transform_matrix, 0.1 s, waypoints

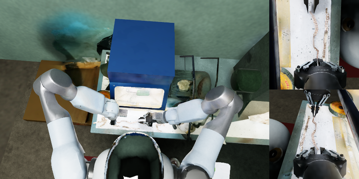R 337 -22 14, 5 65 -76, 99 6 11, 18. L 316 140 18, 0 0 -100, -100 1 0, 5. Camera 17 8 1299, 39 1 -92, 7 -100 2
right matrix: -0.117 0.992 0.047 0.337 0.758 0.059 0.649 -0.022 0.642 0.111 -0.759 0.014; gripper: 0.018
left matrix: -0.008 -1.000 0.004 0.316 -1.000 0.008 -0.003 0.140 0.003 -0.004 -1.000 0.018; gripper: 0.005

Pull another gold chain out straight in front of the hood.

right matrix: -0.119 0.992 0.047 0.337 0.758 0.060 0.650 -0.022 0.642 0.113 -0.759 0.008; gripper: 0.001
left matrix: -0.008 -1.000 0.009 0.316 -1.000 0.007 -0.007 0.140 0.007 -0.009 -1.000 0.018; gripper: 0.001
